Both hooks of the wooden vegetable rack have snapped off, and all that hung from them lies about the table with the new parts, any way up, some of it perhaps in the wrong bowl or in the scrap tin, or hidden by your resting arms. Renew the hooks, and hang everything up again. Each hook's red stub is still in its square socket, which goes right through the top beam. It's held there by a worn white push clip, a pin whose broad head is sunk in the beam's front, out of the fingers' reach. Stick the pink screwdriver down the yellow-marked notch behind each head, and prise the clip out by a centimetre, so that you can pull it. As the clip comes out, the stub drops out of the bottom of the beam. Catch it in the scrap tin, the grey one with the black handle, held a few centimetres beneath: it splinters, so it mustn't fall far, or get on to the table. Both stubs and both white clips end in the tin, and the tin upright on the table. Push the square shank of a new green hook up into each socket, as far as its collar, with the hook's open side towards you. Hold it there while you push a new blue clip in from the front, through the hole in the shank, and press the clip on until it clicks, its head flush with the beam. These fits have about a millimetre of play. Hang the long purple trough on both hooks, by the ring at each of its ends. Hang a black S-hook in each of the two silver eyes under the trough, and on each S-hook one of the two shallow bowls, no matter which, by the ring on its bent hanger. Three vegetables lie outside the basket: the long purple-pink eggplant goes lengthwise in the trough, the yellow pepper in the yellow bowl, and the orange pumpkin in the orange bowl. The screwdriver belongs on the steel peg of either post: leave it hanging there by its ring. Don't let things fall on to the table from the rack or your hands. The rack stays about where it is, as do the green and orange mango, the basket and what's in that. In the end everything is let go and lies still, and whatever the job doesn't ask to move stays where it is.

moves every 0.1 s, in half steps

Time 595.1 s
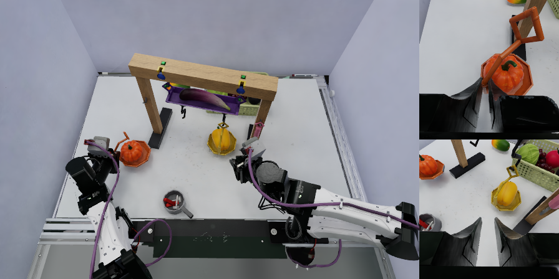C560 R522686343447524581584503554022 L420705359513527595599498487011

L514456504501474498491
L511464502503472499491
L510460504504472500491
L510456504509474501491
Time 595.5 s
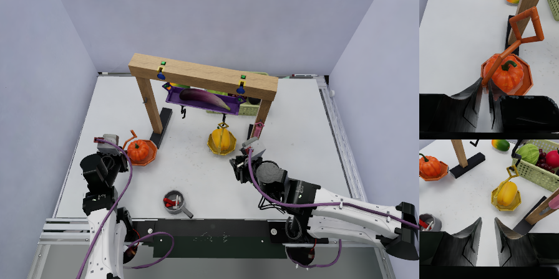C560 R522686343447524581584503554022 L426705359508530595600498492011

L506454506511474502491
L501452506513472501491
L503450507514472500491
L505446508517474499491
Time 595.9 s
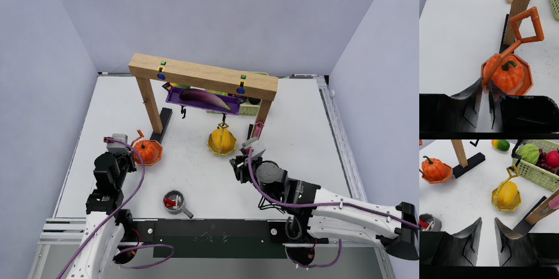C560 R522686343447524581584503554022 L432705359504531595600500496011

L505444508517472499491
L505444510518472497491
L509444513518472495491
L510446514519470493491
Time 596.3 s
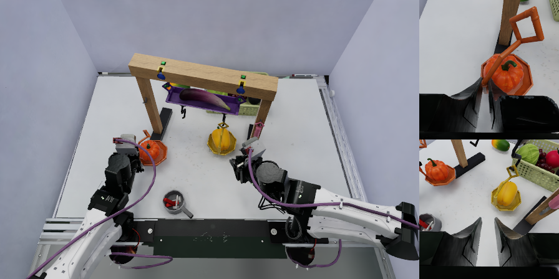C560 R522686343447524581584503554022 L437705358499532595600502501011

L514444516520470491491
L520440517524470489491
L523438519525468487491
L531442519526466485491
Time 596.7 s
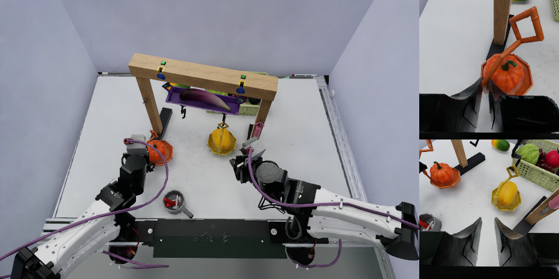C560 R522686343447524581584503554022 L444705359493531595600504506011

L538446522525464483491
L543452522523464482491
L546456524523464482491
L548460525521466482491
